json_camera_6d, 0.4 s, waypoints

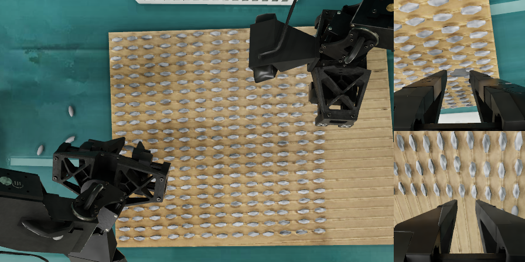R 184 -63 622, 2 25 97, 6 -97 24, 12. L -105 28 633, 11 -34 93, -98 -19 5, 17. Camera 686, -3 -5 -100
{"right": {"position": [0.184, -0.063, 0.622], "rotation": [-0.998, -0.057, 0.038, 0.065, -0.968, 0.244], "gripper": 0.012}, "left": {"position": [-0.105, 0.028, 0.633], "rotation": [-0.159, 0.920, 0.358, -0.981, -0.188, 0.048], "gripper": 0.017}}

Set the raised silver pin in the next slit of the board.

{"right": {"position": [0.139, -0.044, 0.613], "rotation": [-0.981, -0.186, 0.055, 0.192, -0.892, 0.409], "gripper": 0.013}, "left": {"position": [-0.040, 0.054, 0.608], "rotation": [-0.270, 0.873, 0.406, -0.943, -0.325, 0.071], "gripper": 0.013}}
